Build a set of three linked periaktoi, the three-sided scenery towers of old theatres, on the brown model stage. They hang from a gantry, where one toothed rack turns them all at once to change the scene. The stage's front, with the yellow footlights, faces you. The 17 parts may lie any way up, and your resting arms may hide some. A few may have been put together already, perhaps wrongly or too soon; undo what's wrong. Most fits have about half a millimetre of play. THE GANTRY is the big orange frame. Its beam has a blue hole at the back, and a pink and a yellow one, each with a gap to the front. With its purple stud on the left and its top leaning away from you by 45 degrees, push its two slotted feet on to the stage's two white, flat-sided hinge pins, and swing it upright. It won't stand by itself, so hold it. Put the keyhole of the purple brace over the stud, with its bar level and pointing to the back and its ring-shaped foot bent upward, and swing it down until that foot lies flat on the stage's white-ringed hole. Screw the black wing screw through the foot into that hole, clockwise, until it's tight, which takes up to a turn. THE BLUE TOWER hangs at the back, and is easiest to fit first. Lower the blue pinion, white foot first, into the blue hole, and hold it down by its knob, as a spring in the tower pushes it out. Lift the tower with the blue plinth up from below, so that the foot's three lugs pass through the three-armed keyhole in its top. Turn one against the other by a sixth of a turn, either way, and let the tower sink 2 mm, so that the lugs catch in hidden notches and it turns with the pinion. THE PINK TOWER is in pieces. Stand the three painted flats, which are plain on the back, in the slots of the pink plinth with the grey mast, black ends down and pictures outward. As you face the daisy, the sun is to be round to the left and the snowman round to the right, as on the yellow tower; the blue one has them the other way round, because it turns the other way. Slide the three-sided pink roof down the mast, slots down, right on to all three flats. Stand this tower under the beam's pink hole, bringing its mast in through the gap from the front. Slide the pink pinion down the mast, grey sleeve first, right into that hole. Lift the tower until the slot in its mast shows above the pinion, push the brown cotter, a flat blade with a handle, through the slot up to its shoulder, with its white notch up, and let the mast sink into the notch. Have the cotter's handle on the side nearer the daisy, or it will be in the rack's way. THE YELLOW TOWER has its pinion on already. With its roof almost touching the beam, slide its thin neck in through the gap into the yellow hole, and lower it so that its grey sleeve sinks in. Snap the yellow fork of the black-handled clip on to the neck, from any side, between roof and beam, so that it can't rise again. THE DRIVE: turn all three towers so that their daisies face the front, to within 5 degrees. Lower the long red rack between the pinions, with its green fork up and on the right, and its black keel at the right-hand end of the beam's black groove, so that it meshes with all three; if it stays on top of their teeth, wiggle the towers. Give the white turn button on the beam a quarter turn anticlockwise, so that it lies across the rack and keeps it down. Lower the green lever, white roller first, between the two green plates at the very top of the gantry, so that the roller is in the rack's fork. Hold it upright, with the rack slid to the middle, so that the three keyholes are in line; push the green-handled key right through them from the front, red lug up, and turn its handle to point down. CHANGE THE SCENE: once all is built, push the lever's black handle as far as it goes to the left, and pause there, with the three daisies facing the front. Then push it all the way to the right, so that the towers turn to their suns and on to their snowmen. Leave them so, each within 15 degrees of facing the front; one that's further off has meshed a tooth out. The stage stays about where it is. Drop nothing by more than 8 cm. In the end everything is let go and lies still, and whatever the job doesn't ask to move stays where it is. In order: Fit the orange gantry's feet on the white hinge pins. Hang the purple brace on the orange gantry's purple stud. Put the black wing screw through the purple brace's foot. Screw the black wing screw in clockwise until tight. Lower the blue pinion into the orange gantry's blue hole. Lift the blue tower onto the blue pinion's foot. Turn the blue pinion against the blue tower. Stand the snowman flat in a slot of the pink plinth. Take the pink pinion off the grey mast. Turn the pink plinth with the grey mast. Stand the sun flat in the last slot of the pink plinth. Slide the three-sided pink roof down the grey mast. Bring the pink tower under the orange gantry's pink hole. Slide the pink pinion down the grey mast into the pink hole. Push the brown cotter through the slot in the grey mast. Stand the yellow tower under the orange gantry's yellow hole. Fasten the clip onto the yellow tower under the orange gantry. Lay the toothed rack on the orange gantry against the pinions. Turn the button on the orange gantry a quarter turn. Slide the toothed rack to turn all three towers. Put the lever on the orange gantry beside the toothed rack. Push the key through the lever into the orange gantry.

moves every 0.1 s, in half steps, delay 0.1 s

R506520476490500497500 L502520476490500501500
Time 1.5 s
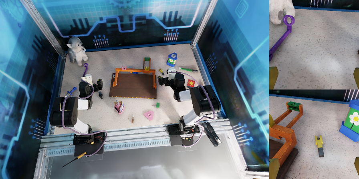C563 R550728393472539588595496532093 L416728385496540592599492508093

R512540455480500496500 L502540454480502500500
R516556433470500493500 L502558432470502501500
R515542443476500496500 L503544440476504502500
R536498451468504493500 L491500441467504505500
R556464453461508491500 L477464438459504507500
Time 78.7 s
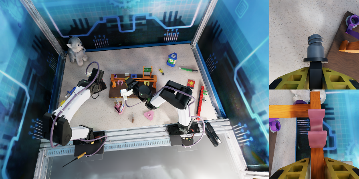C563 R477712375434502575500400502014 L434713366491587548590487541012

L535510533460482452490
L535514535462482451490
L535516541464482449490
L532518543466480449490
L532524543466480449490
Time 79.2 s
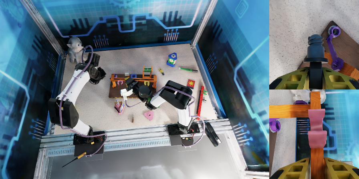C563 R477712375434502575500400502014 L437709378507593536578472557012

L531526541464480449490
L529528541464478449490
L529528539464478449490
L527530534462476449490
L528532530462476449490
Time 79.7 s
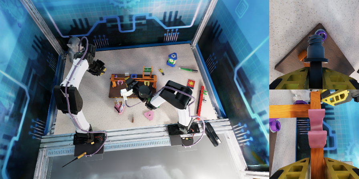C563 R477712375434502575500400502014 L439710390525593526559464572012

L528534526460474448490
L530536525460474448490
L533536519456474448490
L533536517456474450490
L537536509454472450490
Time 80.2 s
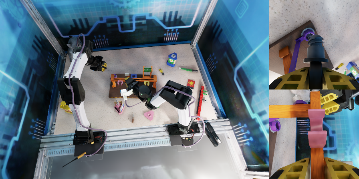C563 R477712375434502575500400502014 L441713399543588519537464586012

L540538503452472452490
L548534498450474454490
L552532496450476454490
L555536495450476456490
L555540493449478458490
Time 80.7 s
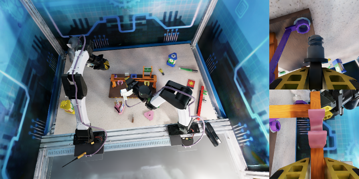C563 R477712375434502575500400502014 L446716402557582511515477596012

L549548494455484464490
L541552493462490471490
L535552489468494475490
L533542487474498478490
L531538487478500478490
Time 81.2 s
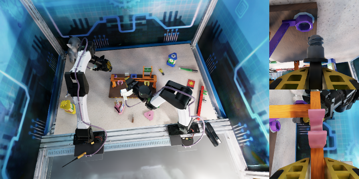C563 R477712375434502575500400502014 L449722404564577505503491600012

L531538485480500480490
L529540484480500480490
L530544482480502480490
L530550482479502482490
L530554480479502482490
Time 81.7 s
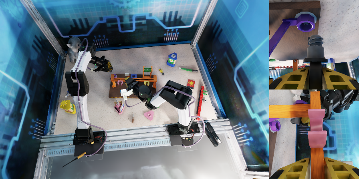C563 R477712375434502575500400502014 L450723403565576504501494600012

L528550480481502482490
L528546480481502482490
L526540482483502483490
L525538484483502483490
L526538482483502483490
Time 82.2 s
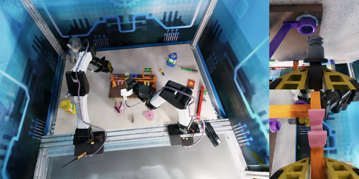C563 R477712375434502575500400502014 L450725403566575503500495600012

L526536482483504483490
L523534484485502485490
L517520489489502487490
L511502493495502492490
L506492499
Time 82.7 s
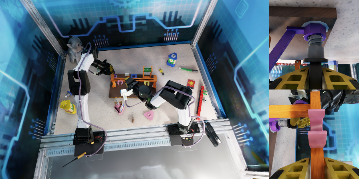C563 R477712375434502575500400502014 L453731401570571497501503600012

L502490500
L500492500
L498494500
L498494500
L498494500
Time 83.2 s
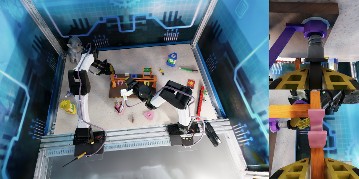C563 R477712375434502575500400502014 L454730401571570497501503600012

L498496500
hold
hold
hold
hold
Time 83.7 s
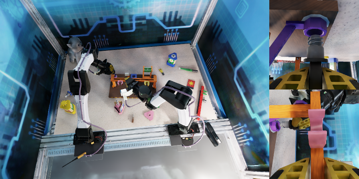C563 R477712375434502575500400502014 L454729401571570497502503600012

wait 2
L498502504502496498490
L497500508503494494490
L497502506501492494490
L498502504501492492490
L500500502501492494490
L500494504503494494490
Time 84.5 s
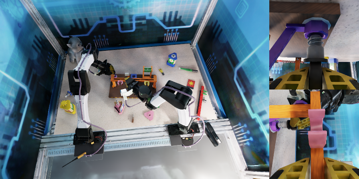C563 R477712375434502575500400502014 L454731400572569496501504600012

L499488506504494494490
L499486506504496494490
L500486504504496496490
L498484504
L496484502
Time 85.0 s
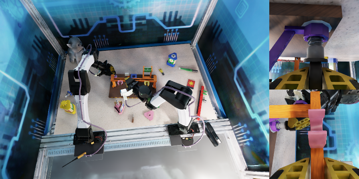C563 R477712375434502575500400502014 L455732401573568497500504600012

L496480502
L496480502
L498482502
L498490502
hold
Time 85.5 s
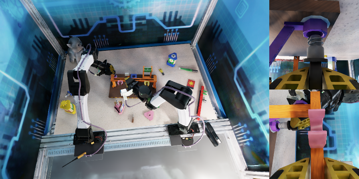C563 R477712375434502575500400502014 L455730401573568499499502600012

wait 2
L498502498
L498504498500504502490
L500504498
L500506498502504504490
L500508498502506504490
L500510498502506504490
L502512498500508504490
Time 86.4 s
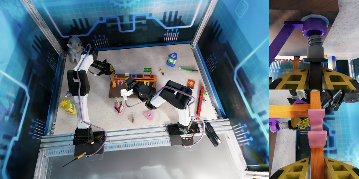C563 R477712375434502575500400502014 L454730401573568499499502600012

L502512498499508506490
L502516500499506506490
L502526500497506506490
L502536496496506506490
L504542496496506506490
